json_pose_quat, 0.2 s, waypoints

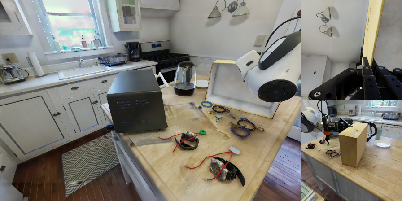R 475 -258 242, 44 -90 0, 0 0 -100, 5. Camera 302 467 382, 71 -53 -47, -63 -78 -6
{"arm": {"position": [0.475, -0.258, 0.242], "rotation": [0.161, -0.160, 0.689, -0.689], "gripper": 0.005}}

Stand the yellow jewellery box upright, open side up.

{"arm": {"position": [0.481, -0.296, 0.255], "rotation": [0.161, -0.155, 0.743, -0.631], "gripper": 0.000}}
